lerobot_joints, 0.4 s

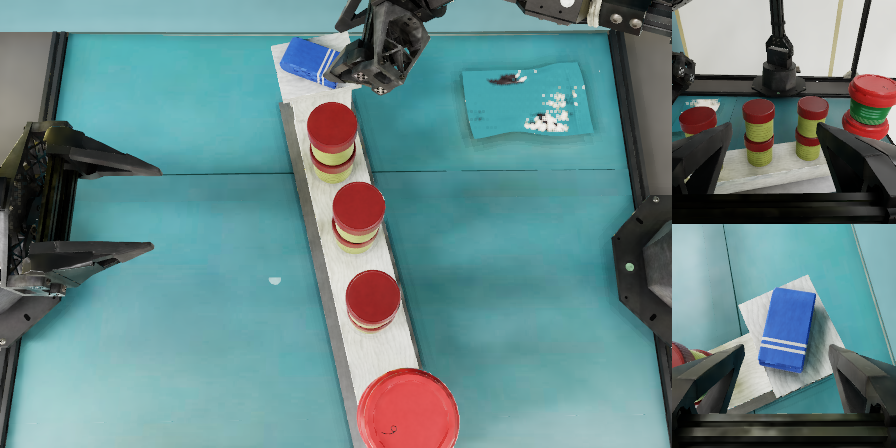R joints -33 8 10 31 36 -42, 229 0 202, 9 67 -73, 98 -18 -5, 65. L joints 0 -56 70 -2 -13 1, -1 181 303, 1 -100 -1, -100 -1 1, 65. Camera -166 1 797, 29 1 -96, 0 -100 -1
{"right_j1.pos": -32.5, "right_j2.pos": 8.4, "right_j3.pos": 9.9, "right_j4.pos": 31.4, "right_j5.pos": 36.3, "right_j6.pos": -41.8, "right_grip.pos": 100, "left_j1.pos": -0.3, "left_j2.pos": -56.0, "left_j3.pos": 69.7, "left_j4.pos": -1.9, "left_j5.pos": -13.3, "left_j6.pos": 1.5, "left_grip.pos": 100}

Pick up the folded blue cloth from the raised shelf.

{"right_j1.pos": -31.2, "right_j2.pos": 12.6, "right_j3.pos": 6.9, "right_j4.pos": 33.7, "right_j5.pos": 33.1, "right_j6.pos": -43.4, "right_grip.pos": 100, "left_j1.pos": -0.3, "left_j2.pos": -56.0, "left_j3.pos": 69.7, "left_j4.pos": -1.9, "left_j5.pos": -13.3, "left_j6.pos": 1.5, "left_grip.pos": 100}
